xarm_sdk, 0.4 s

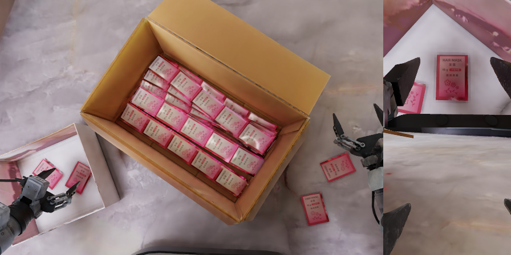R 423 -353 126, 94 23 -26, 24 -97 1, 101. L 239 408 108, 49 -20 -85, -43 -90 -3, 79. Camera 302 -1 871, 10 8 -99, 1 -100 -8
right.set_servo_cartesian([422.9, -353.4, 125.6, 177.1, -74.6, 16.6])
right.set_gripper_position(850)
left.set_servo_cartesian([238.8, 408.0, 107.6, -177.8, -31.9, -26.7])
left.set_gripper_position(661)

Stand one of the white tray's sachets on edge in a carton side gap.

left.set_servo_cartesian([222.8, 423.3, 58.6, -179.4, -19.6, -26.4])
left.set_gripper_position(657)
